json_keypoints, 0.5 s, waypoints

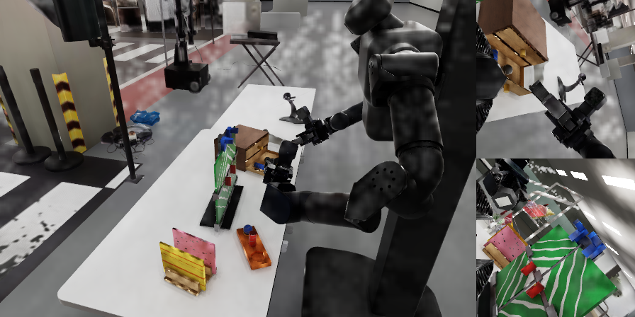R 268 -131 198, 52 85 4, 68 -38 -63, 39. L 290 78 227, 7 -97 -25, -97 -1 -23, 39. Camera 221 1039 797, 19 -85 -50, -98 -21 0
{"right": {"points": [205.5, -233.5, 192.6, 248.2, -120.0, 216.1, 287.9, -142.5, 179.4]}, "left": {"points": [282.0, 194.0, 257.0, 261.1, 77.9, 220.3, 318.6, 78.3, 233.7]}}

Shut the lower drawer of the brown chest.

{"right": {"points": [165.6, -234.9, 163.1, 258.2, -160.6, 132.0, 271.2, -204.8, 108.2]}, "left": {"points": [273.0, 276.1, 245.4, 284.7, 185.4, 167.0, 304.3, 189.0, 168.3]}}
